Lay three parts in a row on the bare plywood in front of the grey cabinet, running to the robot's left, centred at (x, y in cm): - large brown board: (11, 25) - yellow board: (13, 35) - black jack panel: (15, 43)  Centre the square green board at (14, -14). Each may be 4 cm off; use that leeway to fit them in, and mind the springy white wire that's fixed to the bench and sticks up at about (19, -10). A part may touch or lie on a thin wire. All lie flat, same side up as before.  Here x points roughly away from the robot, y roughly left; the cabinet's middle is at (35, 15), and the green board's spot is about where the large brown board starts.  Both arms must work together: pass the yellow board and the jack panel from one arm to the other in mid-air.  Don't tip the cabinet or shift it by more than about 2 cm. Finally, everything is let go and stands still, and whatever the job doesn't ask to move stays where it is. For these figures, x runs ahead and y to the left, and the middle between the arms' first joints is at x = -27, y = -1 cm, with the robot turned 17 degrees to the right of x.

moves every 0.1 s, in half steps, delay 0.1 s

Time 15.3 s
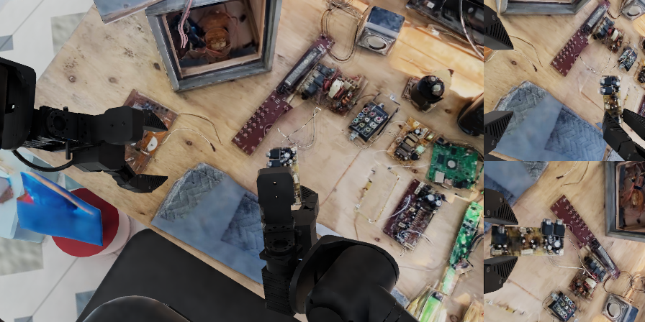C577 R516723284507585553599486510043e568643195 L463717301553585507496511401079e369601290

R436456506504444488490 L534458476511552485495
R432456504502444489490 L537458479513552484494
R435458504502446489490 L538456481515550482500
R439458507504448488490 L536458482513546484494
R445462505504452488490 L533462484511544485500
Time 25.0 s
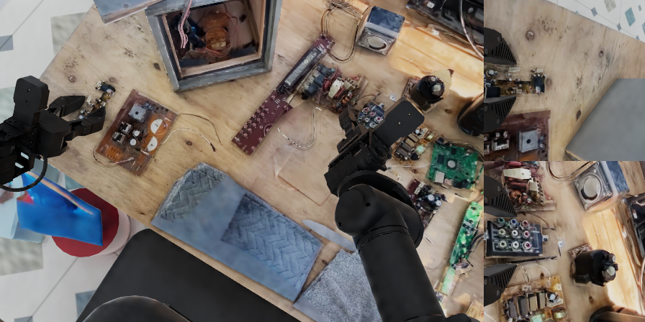C577 R561748322526580553572521434059e546645217 L420748335531577556587500451043e369627267

R497500502500500500460 L500500500500498500513
R498502501500500500460 L500500500500498500506
R498500501500500500460
R497500500500500500460
hold
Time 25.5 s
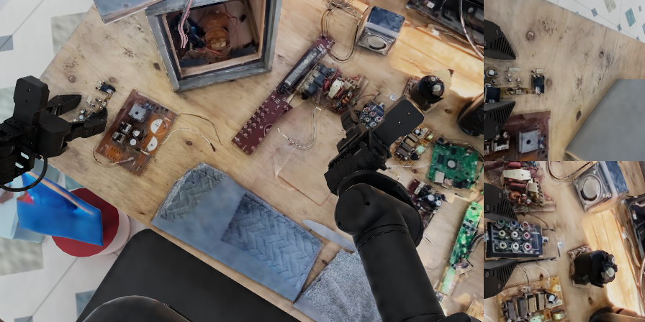C577 R561747322526580554572521434051e546645217 L420748335531577556588500452056e369627267

hold
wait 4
R499490498 L499486498
R498480497 L499472496
R484466492502492499490 L509454489503510500500
R472458485500486497490 L518446480503518500500
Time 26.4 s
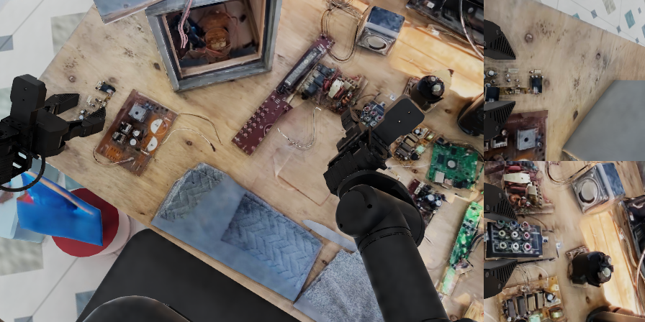C577 R560744321526580554573520434051e548646214 L420744334531577556587500452056e367623269

R453456475501472494490 L534446469506530501500
R438454471501460492490 L546446461510540503500
R425460460502452489490 L554452452510548503500
R418462460501446487490 L560458450511554505500
R413464456501444487490e558474474 L562458449511554505505
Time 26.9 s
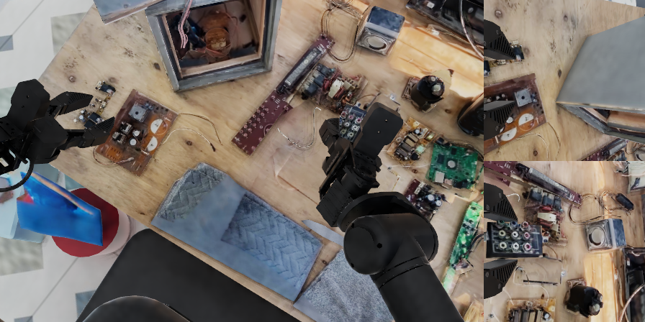C577 R546733314514578561591515461051e561645202 L431731326547573549566507426056e365610277

R416458461502444486490 L562456449511554505505
R419458462502444486490 L564456448511554505506
R419460462501444487490 L563458451510554503500
R420460463501444487490 L564456452510554503500
R421458465504446488490 L564454455512554504500
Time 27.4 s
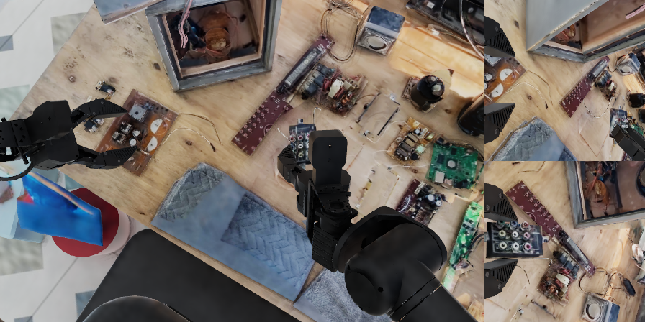C577 R524724303491578562599504510051e573639199 L447720312564572528522518404062e367601287

R420456463504446488490 L567452456512554504500
R418458460502444486490 L565454457512554504500
R419458464502444486490 L568452457514554502505
R419458464502446486490 L566450458514554502505
R424460468504448488490 L563454461511550502505
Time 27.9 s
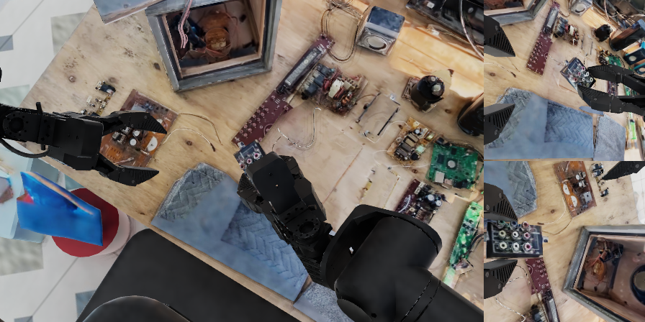C577 R502715292470579553582493556051e578631204 L463709300569573502473528408064e370594293

R428462470502452489490 L559456466511546502500
R448472478503464490490 L546466475510532500500
R459476487504474495490 L536472485507522500500
R483490493500486497490 L516488491503512500500
R494494502 L508494501
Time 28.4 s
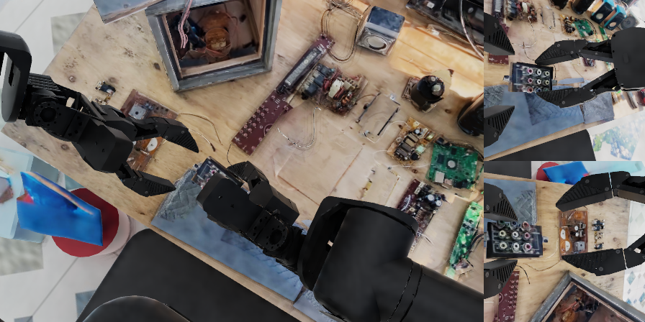C577 R488708286460581543559487580051e579626213 L474701292565574486445534423067e370596292

R500498503
hold
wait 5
L504506499
L510514498
L520524498
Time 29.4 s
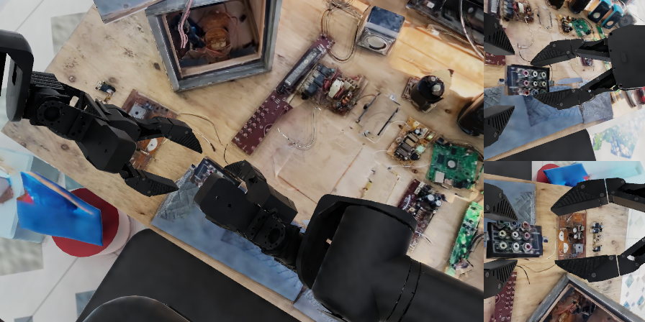C577 R488708286460581543558486580051e579625214 L475701291565574486444534424067e369600290

L528530498
L527528496
L525524497
L516518498
L509510499
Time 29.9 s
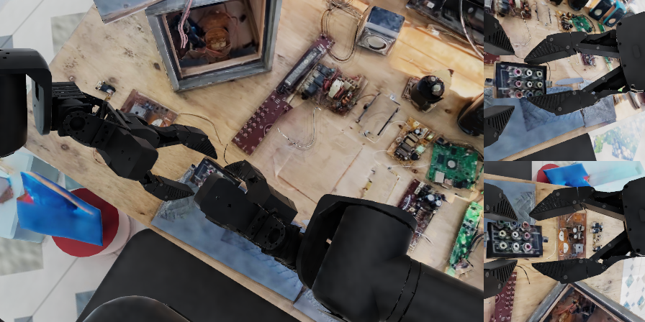C577 R488708286460581543558486580051e579625214 L481708290565574486445534424067e369615282

L503506500
hold
L499502498498500501460
L499502498498500501460
L499502498498500501460
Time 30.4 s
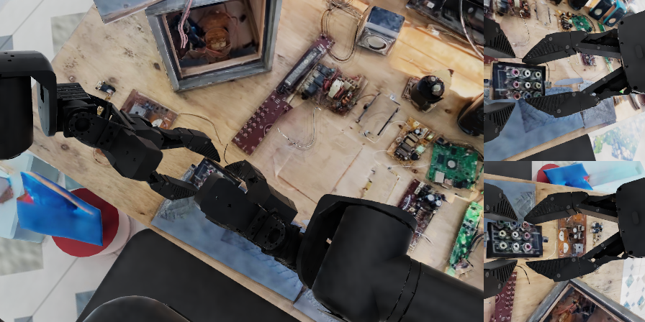C577 R488708286460581543558486580051e579625214 L482709290565574486445534424054e370617281

L500502500500500500460
L500502500500500500460
L499502498500500500460
L497500500
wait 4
R502500499500502500518
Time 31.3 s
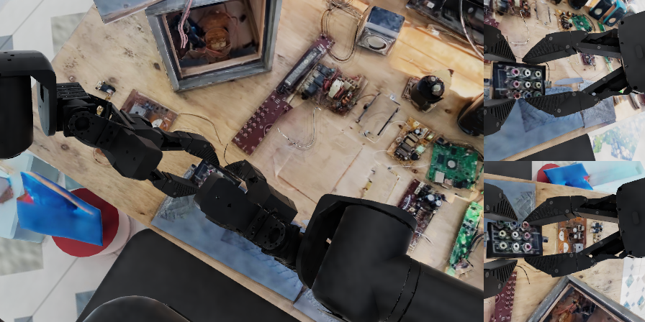C577 R488708286460581543558486580051e579625214 L481709290565574485445534424049e370617281

R502500499500502500518
R501500502500500500516
R502502499499500498507
hold
hold
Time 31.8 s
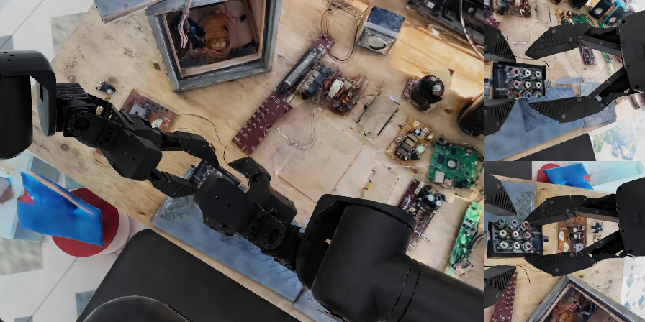C577 R488708286460581543558486580067e579625214 L481709290565574485444534424049e370617281

hold
hold
R509490496 L491502504500498500490
R516482491 L480502507500496500490
R539480490500508500500 L458508517496486501490
R556486490498514501500 L442514526494478499490
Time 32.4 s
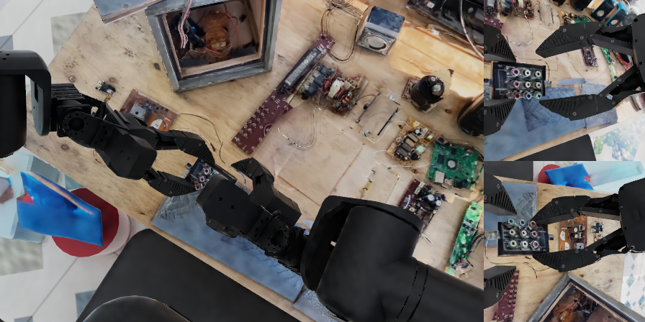C577 R490705285461581543559486580067e580624212 L479709292566574487447534422049e369614282

R583502496496522501505 L425526536493466500490
R596516501494528502505 L416530540488456501490
R607528503492532503506 L410536542487452502490
R611534505491534501500 L411536543487452502490
R614536505493534500505 L411536543488450501490
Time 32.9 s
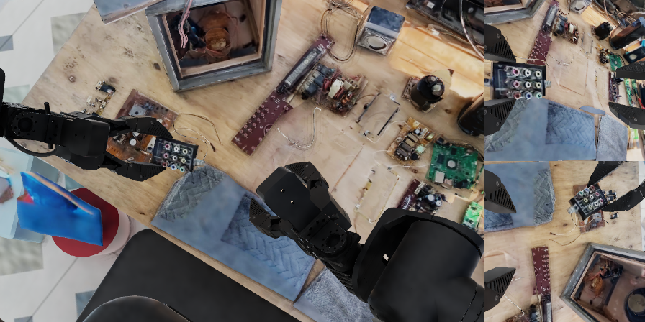C577 R512708285469583547575491565073e587621201 L461714303569572507481527405049e367601287

R611536508494534502500 L411536543487450499490
R614538505491536501506 L408538540486450500490
R614538505491536501505 L410536546487448499490
R612536506494534502506 L413534544489448498490e480520461
R614536505493534500500 L413534544489448498490
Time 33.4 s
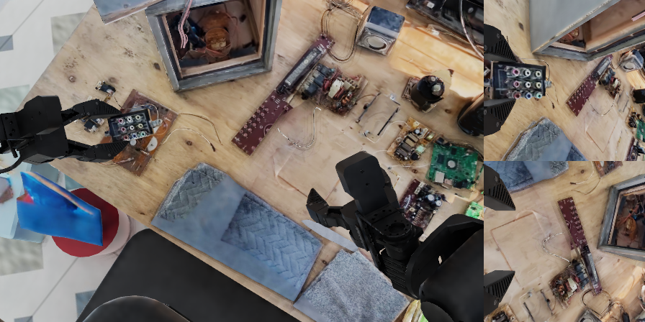C577 R539716287483585549592496540080e590620193 L439722316562573530528515405049e366601284

R614536503491534501505 L415530550489448498490
R612534506494534502500 L418528550489448498490
R614536505493534500506 L419528548489448498490
R613538504491534501500 L419528548489448498490
R611534508494534502506 L421532548490454497490
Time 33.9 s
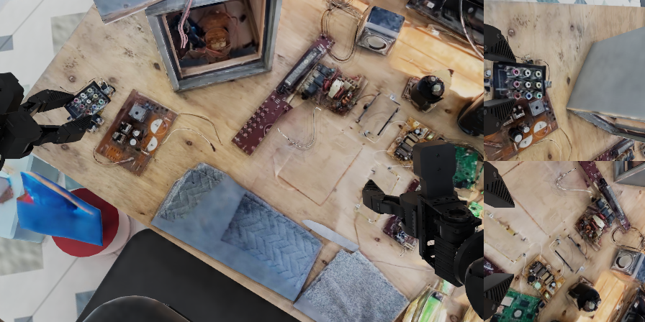C577 R568725289496588547599499511086e590620191 L417730328543576548570505429049e362607275

R611534508494534502500 L429536548492460496490e496540456
R605538507494532502505 L439540545494470499490
R603538511494530502500 L451538545497480500490
R586540515494524502500 L468532535499490498490
R574538519496518501500 L476530522
